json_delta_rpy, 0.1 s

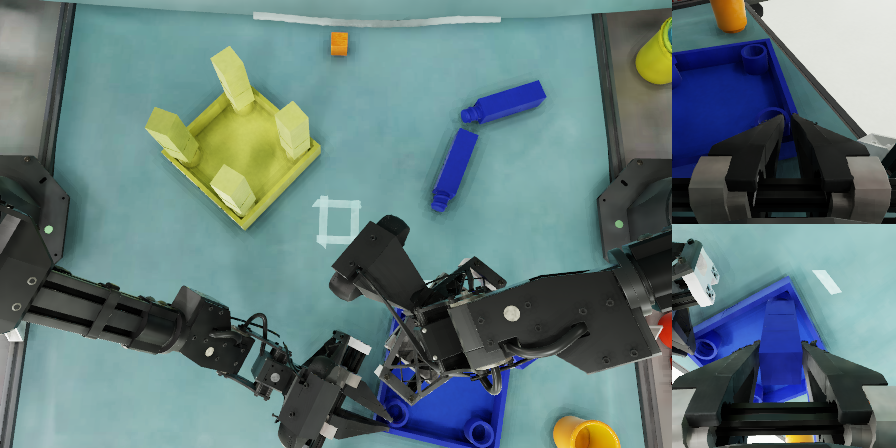R -135 -104 116, 0 -1 -100, 76 -64 1, 30. L -245 -55 42, -42 -84 -33, -89 45 -1, 5. Camera -131 7 668, 21 -1 -98, 0 -100 1

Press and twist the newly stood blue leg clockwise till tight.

{"right": {"position": {"x": -0.3, "y": -0.1, "z": -0.4}, "rotation": {"roll": 0.0, "pitch": 0.0, "yaw": -2.3}, "grip": 0.30}}
